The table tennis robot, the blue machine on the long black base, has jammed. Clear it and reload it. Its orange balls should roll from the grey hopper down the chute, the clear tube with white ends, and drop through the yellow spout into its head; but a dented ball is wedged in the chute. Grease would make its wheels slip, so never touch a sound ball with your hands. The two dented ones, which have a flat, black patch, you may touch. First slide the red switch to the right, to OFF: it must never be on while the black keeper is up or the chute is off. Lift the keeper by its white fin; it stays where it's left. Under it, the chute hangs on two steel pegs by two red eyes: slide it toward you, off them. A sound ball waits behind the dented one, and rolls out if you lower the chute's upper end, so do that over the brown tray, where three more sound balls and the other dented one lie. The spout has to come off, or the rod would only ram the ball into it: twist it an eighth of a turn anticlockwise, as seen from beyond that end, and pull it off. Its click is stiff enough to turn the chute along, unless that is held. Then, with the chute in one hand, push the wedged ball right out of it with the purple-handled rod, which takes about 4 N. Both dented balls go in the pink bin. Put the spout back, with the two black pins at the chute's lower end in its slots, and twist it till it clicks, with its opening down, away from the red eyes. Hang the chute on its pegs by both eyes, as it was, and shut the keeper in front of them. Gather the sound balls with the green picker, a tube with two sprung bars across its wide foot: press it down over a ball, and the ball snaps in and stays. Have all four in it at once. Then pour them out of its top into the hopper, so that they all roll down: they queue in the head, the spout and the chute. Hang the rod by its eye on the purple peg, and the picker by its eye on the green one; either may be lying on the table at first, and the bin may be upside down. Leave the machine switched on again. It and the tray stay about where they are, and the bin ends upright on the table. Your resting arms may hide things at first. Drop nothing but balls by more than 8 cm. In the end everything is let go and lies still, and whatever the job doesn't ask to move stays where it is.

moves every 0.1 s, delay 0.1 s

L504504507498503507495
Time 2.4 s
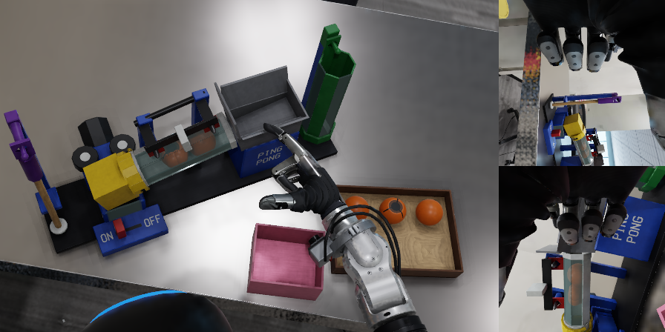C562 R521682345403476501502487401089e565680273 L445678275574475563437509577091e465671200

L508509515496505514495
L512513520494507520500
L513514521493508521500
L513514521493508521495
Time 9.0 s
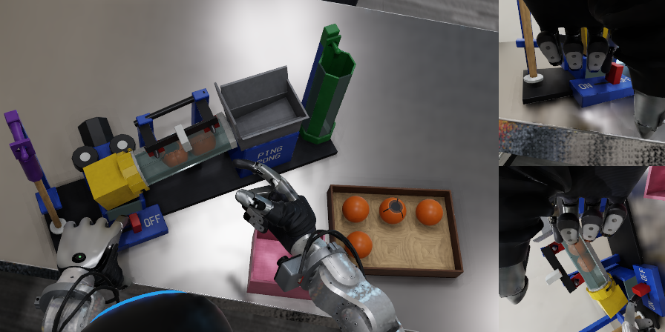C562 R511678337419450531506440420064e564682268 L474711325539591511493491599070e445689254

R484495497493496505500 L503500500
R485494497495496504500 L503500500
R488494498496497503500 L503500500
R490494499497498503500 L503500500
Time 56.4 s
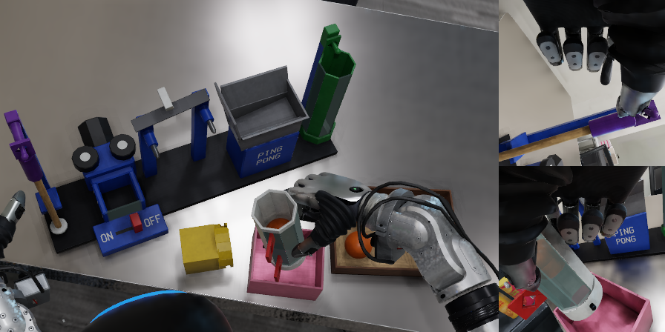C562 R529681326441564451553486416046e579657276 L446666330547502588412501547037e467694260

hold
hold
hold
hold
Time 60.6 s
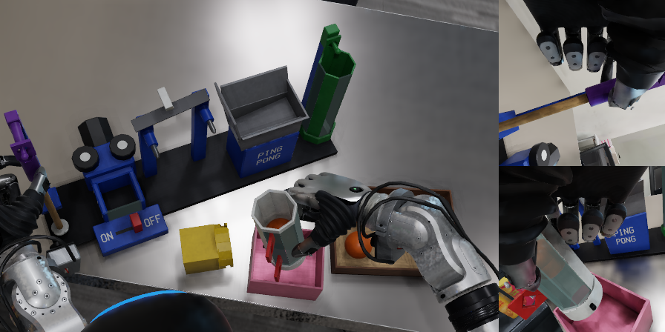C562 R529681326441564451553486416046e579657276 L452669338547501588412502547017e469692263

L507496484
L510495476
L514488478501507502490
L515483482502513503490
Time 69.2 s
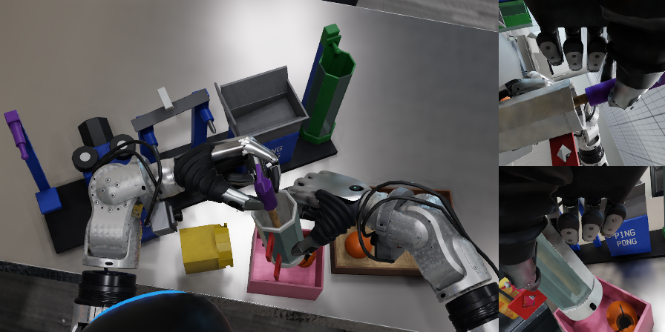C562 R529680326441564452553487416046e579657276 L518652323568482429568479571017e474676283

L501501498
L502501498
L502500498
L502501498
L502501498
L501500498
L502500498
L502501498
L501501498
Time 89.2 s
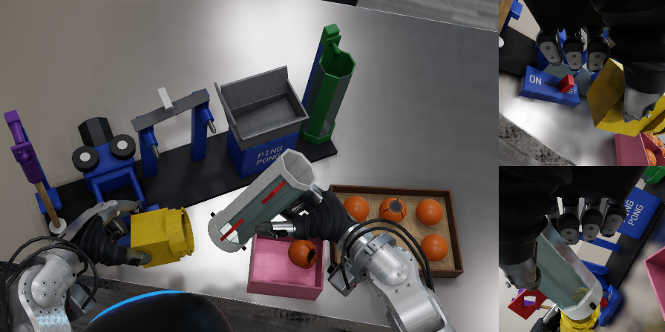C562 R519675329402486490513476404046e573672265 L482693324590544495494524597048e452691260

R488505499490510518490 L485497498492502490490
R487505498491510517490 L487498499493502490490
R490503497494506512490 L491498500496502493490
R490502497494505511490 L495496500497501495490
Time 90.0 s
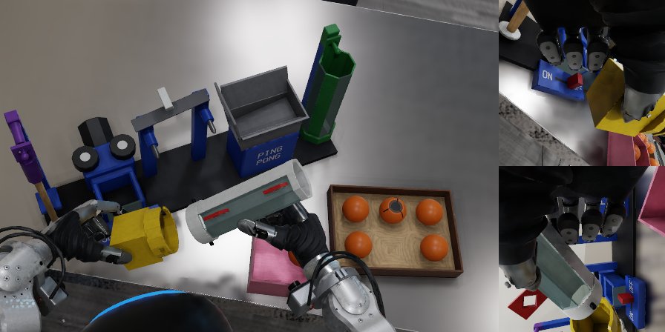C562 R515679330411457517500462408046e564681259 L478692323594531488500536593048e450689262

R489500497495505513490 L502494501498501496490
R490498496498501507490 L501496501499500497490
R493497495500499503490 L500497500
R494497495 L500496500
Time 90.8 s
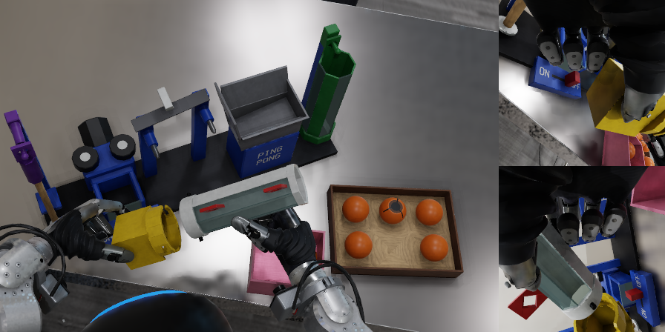C562 R513680330417450525498458409046e561683257 L479692323595529487501537593048e450689262

R494497495 L499497500
R495497495 L499497501
R495497495 L499496501
R494497495 L499497501
R494497495 L499497500
R494497495 L499496500
R494497495 L500496501
R494497495 L500496501
R496498496 L499497501
R498499498 L499497501
L499496501
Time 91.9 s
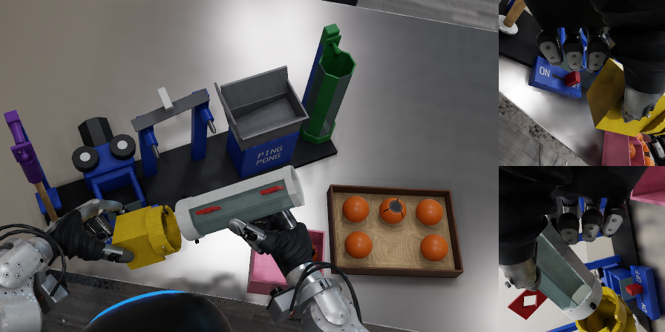C562 R512679329417449524499458409046e560683257 L479692323595529487501537593048e450689262

L499496501
L499496501
L499497501
L499497501
L499497500
L499497500
L499497500
L499497500
L499497500
hold
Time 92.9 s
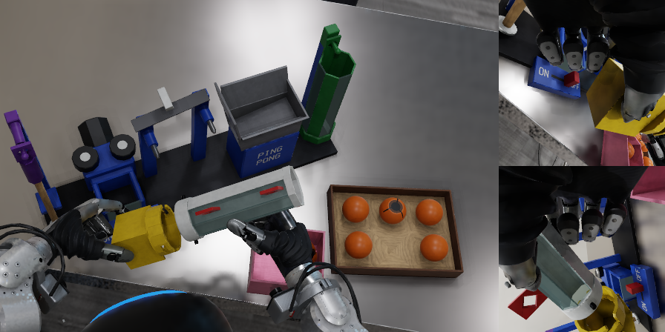C562 R512679329418449524500458409046e560683257 L479691323595528487501537593048e450689262

hold
hold
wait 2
L503499501
L505498502502499500490
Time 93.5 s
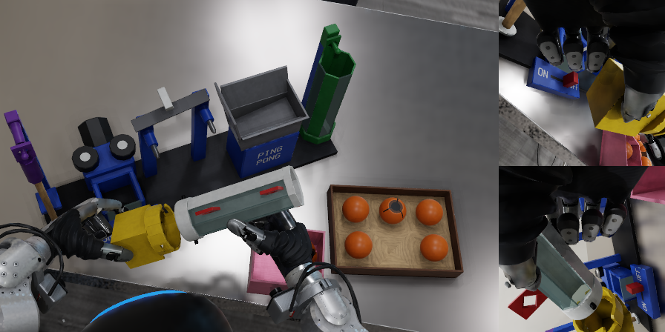C562 R512679329418449524500458409046e560683257 L479691323595528487502537593048e450689262

L507497503
L507498502502499500490
L504501501
L502501501
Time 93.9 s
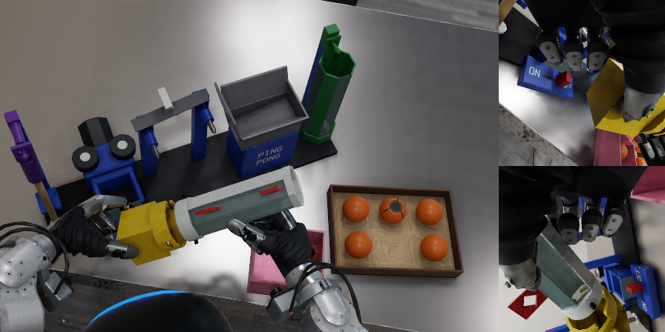C562 R512679329418449524500458409046e560683257 L481689324596526488502535594048e451689263

L500503501
L501503501
L501503501
L500503500
L500503500
L500503500
L500503500
L500503500
L501502501
hold
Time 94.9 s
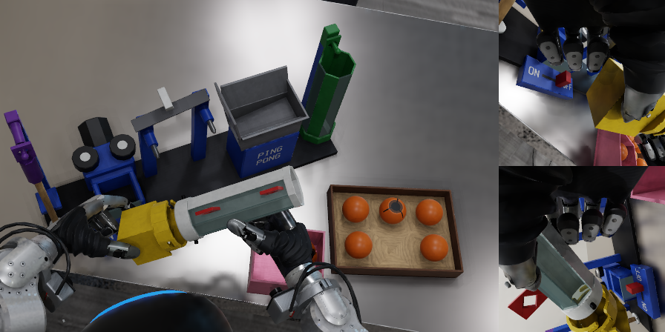C562 R512679329418449524500458409046e560683257 L481689324596527489501535594048e452689263

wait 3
L502499501
L505498501501499501490
L508496501
L510495501
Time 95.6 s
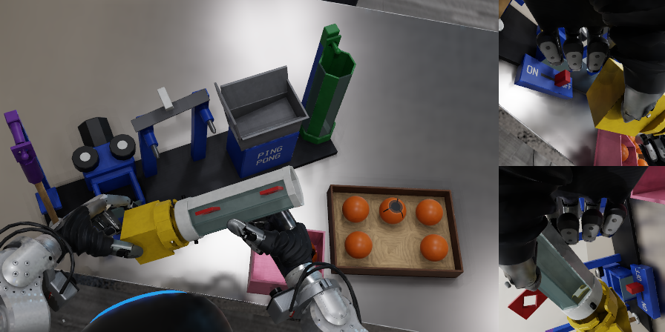C562 R512679329418449524500458409046e560683257 L482689324595528489501535594048e452689263

L507496502
L507496502
L507496501
L508496501
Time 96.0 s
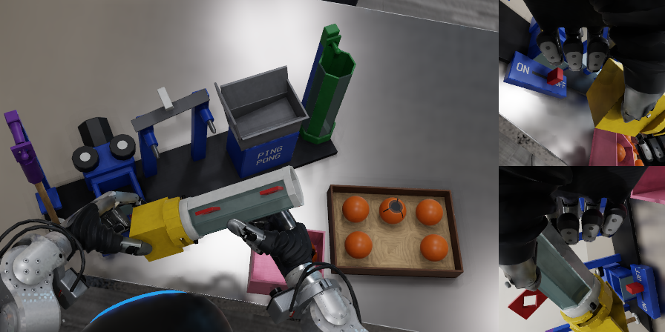C562 R512679329418449524500458409046e560683257 L485688325595528490500534594048e453689265

L508496501
L506497501
L503498501
L502499500
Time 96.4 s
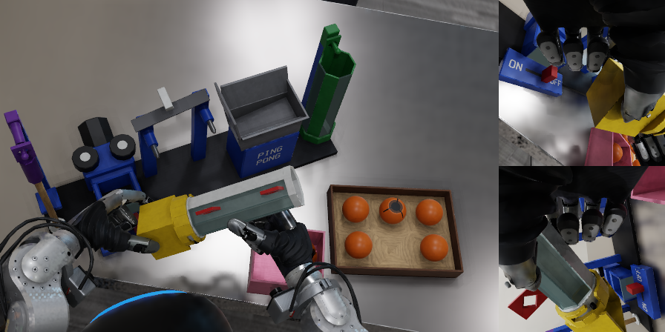C562 R512679329418449524500458409046e560683257 L487687325595528490500535594048e454689265

L501499500
hold
hold
L501498500
L501498500
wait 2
L501498500
hold
L501499500508497501490
L501499500515494502490
L501499500520492504490
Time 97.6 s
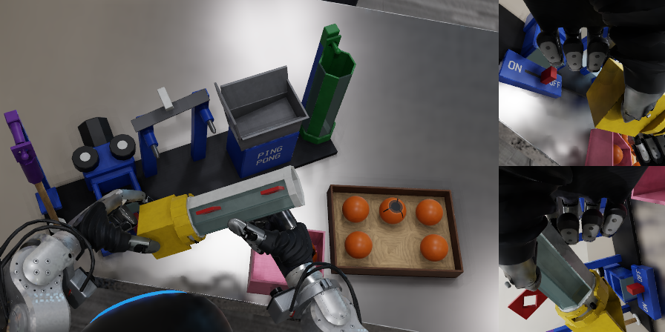C562 R512679329418449524500458409046e560683257 L487687325595530495496528596048e455690263

L501498500521492504490
L501498500521491505490
L501498501522491505490
L501498501522491505490
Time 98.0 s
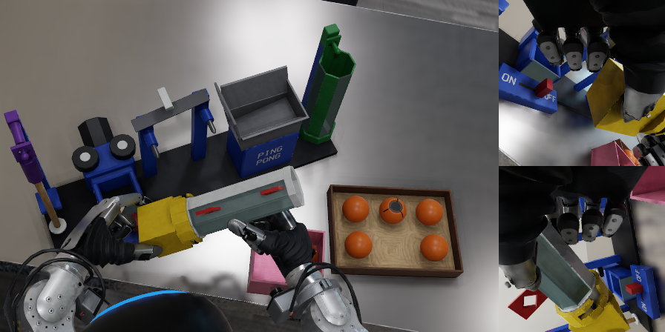C562 R512679329418449524500458409046e560683257 L487688325593533513484504599048e458694254

L501499500522491504490
L501499500520492504490
L501499500519492504490
L501499500514494503490
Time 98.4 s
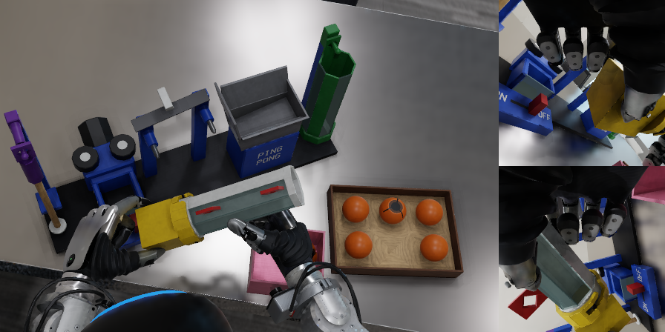C562 R512679329418448524500458409046e560683257 L487687326589533531475479595048e461696247

L501500500510496502490
L501500500508497501490
L501500499507497501490
L501500499506497501490
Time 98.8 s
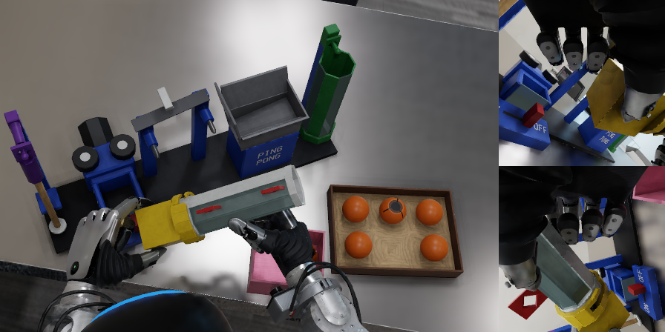C562 R512679329418448524499459409046e560683257 L487687326587531538472469591048e462696244

L501500499506497501490
L501500499506497500490
L501500500507497501490
L500500500500500500490
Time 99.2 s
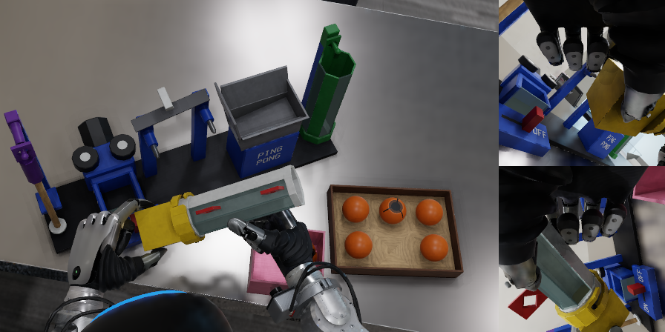C562 R512679329418448524500459409046e560683257 L487688326586530542469464588048e462696243

L500500500500500500490
hold
hold
hold
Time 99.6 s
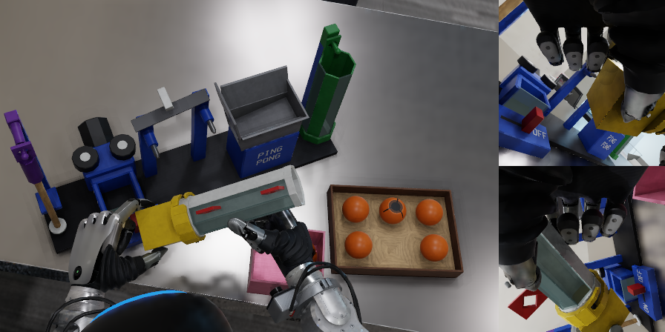C562 R512679329418448524499459409046e560683257 L487688326586530542470464588048e462696243

L500500499501500499526
L500499499501500499526
L500499500500500500521
R503497502 L500502499499500500505
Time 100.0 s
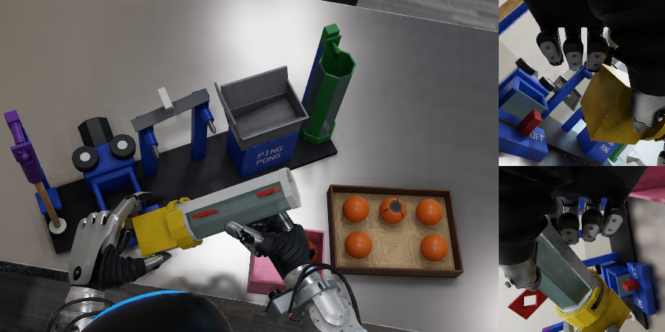C562 R511680328417450523501457410046e560683257 L487687326586529543469462587067e462696243

R503497502 L500503499
R503497502 L500503499
R502498502 L500503499
R502498502 L489497492
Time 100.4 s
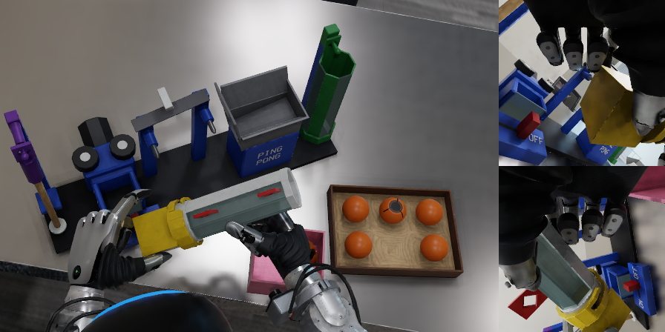C562 R511680328417449523501457410046e560683257 L487687326586529543469461587067e461696243

R502498502 L479489485
R502498502 L479481489491503500500
R502498502 L484478498485505500500
R493504507494499502490 L493481507480505500500
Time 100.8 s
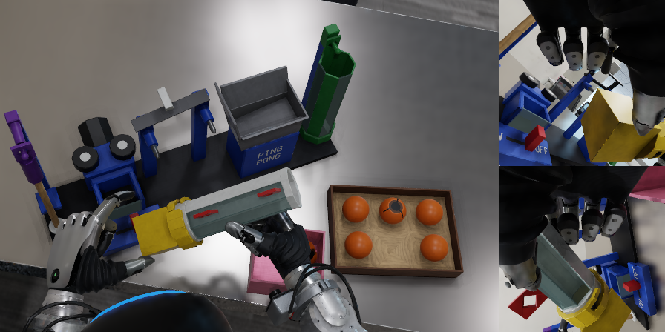C562 R511680328417449523501457410046e560684258 L481679324586532539473466590067e458695246

R483510511487497504490 L498488511477506501500
R475517512480494504490 L502492513476506501500
R474521512478494504490 L503494513476506502500
R473523512477494504490 L500503508481503501500
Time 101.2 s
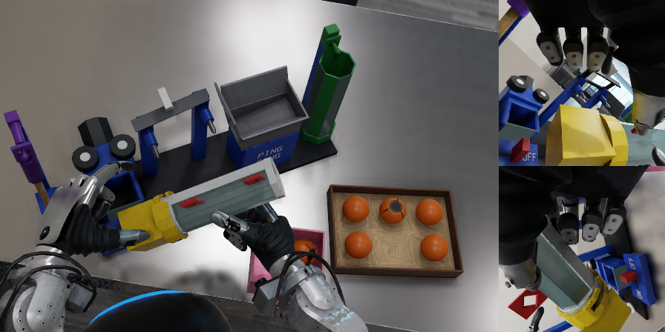C562 R504683332418450528508443418046e558686264 L482671329588541522482485597067e455692259

R475522511479494504490 L497509503488500500500
R483516507485496502490 L496511500494499500500
R489512510491497501490 L497507500497499500500
R493509513495499501490 L497506500497499500500
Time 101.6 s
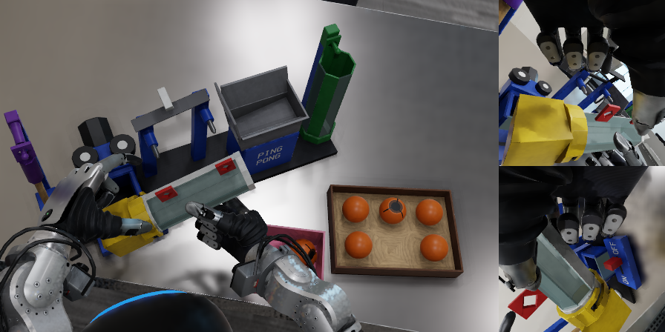C562 R498689335418453533513429431046e554687272 L482672330589542518483493598067e453689265

R493507515496499501490 L497505500
R494506512497499502490 L497504500
R496503508 L497504500
R497501507 L497504500
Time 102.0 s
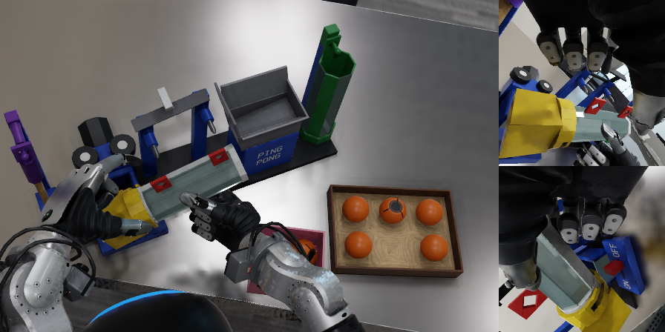C562 R496692340418454535514426434046e552688276 L482672330589542518483493598067e453689265

R497498508 L498504500
R496497510 L498504500
R497498510 L498504500
R498499510 L498503500
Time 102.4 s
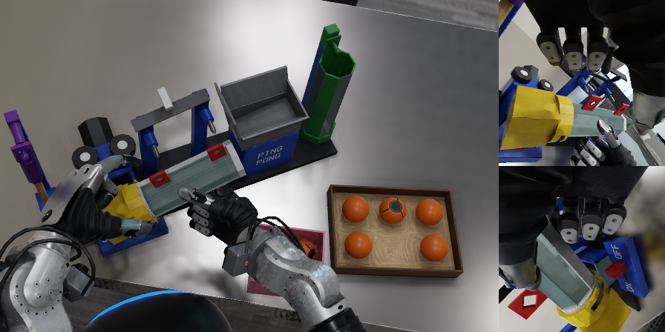C562 R495692342419454535514426435046e551688278 L482673330589542518483494598067e453689265

R498499508 L498503500
R499497506 L498503500
R499496504 L498503500
R499496503 L498503500
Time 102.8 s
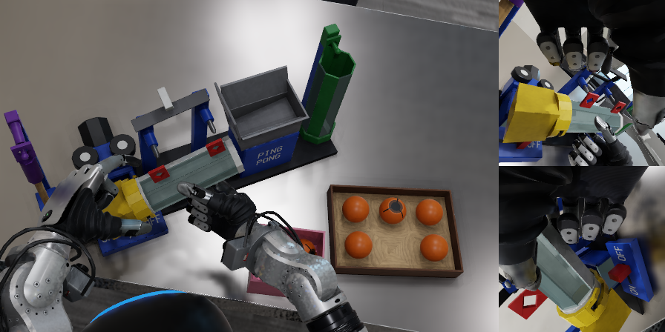C562 R495693343419453535515425435046e550688279 L482673329589542518483494598067e453689265

R499496503 L498503500
R499496502 L498503500
R499495502 L498503500
R499495503 L498502501
R499495502 L498502501
R499495503 L498502500
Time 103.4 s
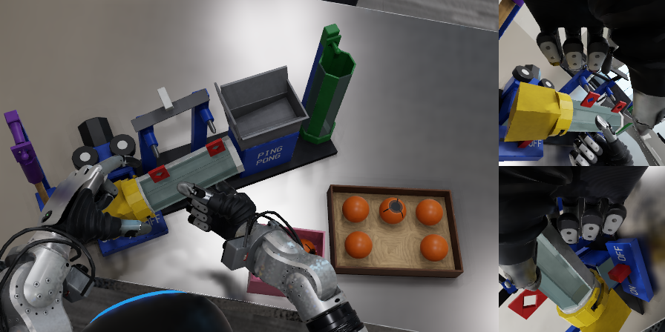C562 R495693343419453535515425435046e550688279 L482673330589542518482495598067e453689265

R499495502
R499495502
R499496503
R499496503
R499496503
R499495502
R499495502
R499495502
R499496502
R499496502
R499496502
R499496502
R499496502
R500497502
R500497502
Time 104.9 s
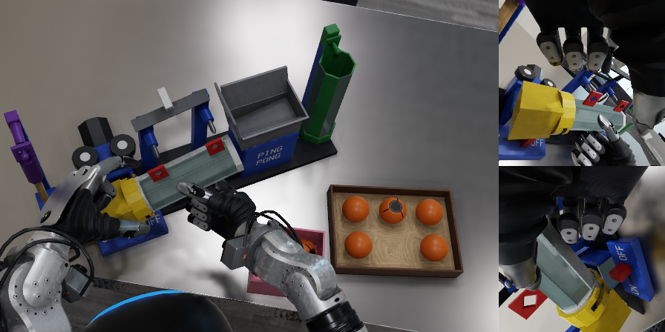C562 R495692344419453535515426435046e550687279 L482673329589543518482495598067e453689264

R500498502
R500498502
R500498505
R500499507502500501490
R501499508503500501490
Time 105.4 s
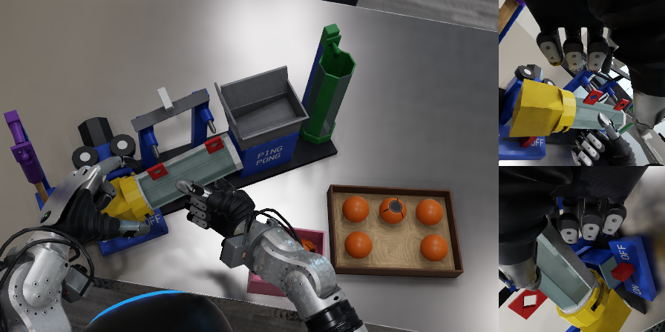C562 R494692344419453534515426434046e550687280 L482673329589543518482495598067e453689264

R501500509503501502490
R500499509503500502490
R500500509503500502490
R500499506
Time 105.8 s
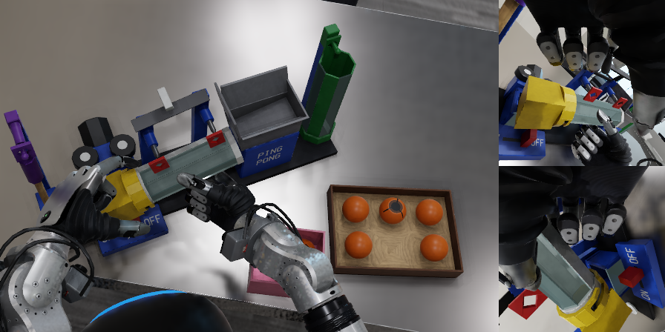C562 R494692347420450533517428432046e549687281 L482673329589543518482495598067e453689264

R500499503
R499498501
R499498501
R499498501
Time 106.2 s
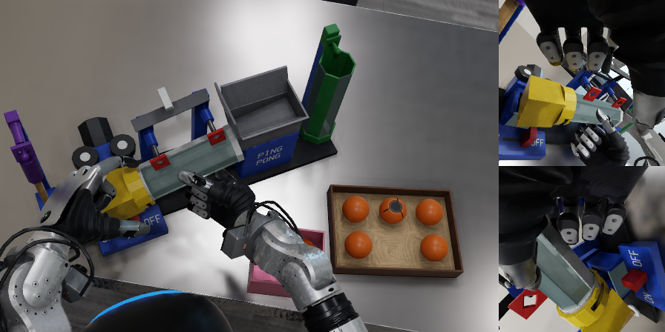C562 R495693348420449533517429432046e549687282 L482673329589543518482495598067e453689264

R499498501
R499498501
R499498501
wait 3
R499500503
R497501505
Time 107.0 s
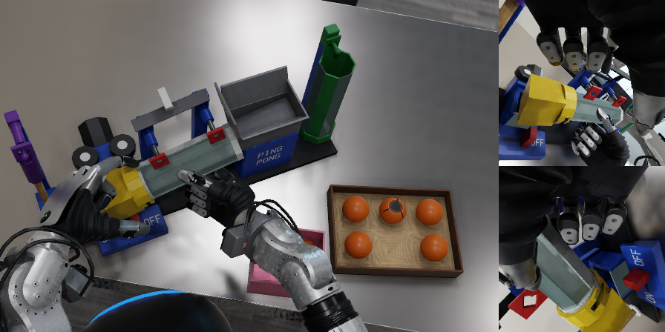C562 R494692348420449532517429431046e548687282 L482673329589543518482495598067e453689264

R498501505
R498502505
R497501505499501500490
R498501504
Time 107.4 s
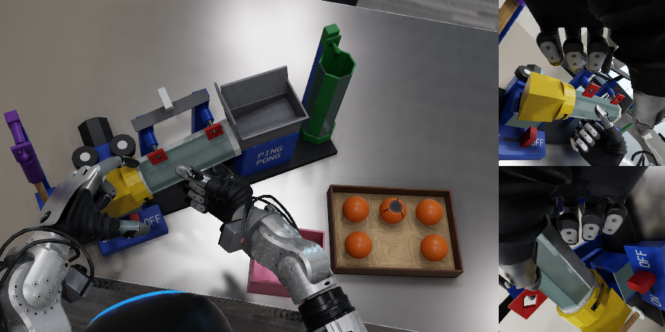C562 R494693350420449533517429432046e547687284 L482673329589543518482495598067e453689264

R497500505
R497500506
R497500505
R497501505
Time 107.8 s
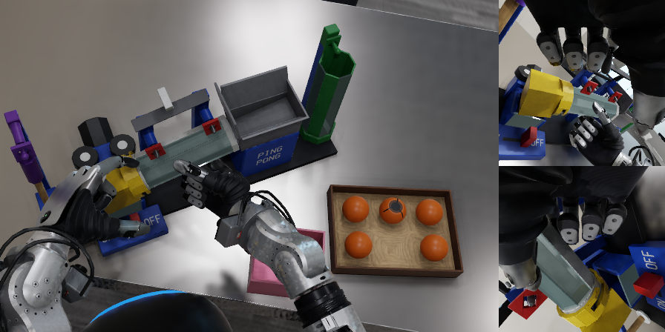C562 R493693352421449533516429432046e546687285 L482673329589543518482495598068e453689264

R496501505
R497501504
R498501502
R500500500
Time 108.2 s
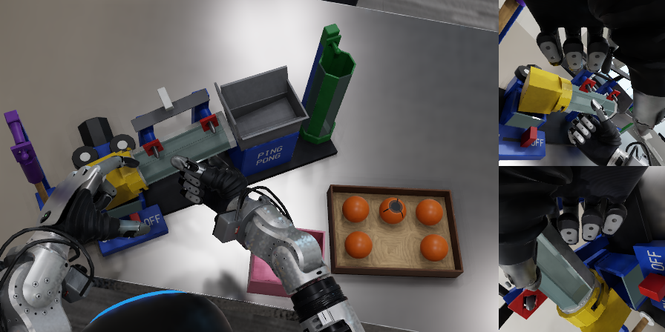C562 R492693353421449533517429432046e545686287 L482673329589543518482495598068e453689264

hold
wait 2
R500501500
R500502501
R500502501500500500528
